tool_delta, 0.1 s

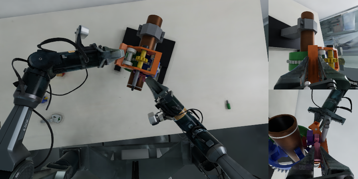R 45 456 38, -67 1 74, -4 -100 -3, 11. L -56 454 130, 85 45 27, 50 -85 -15, 20. Camera 696, -1 100 2, 100 1 0

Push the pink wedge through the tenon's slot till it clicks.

R504499507500500500489 L500500500500500500480
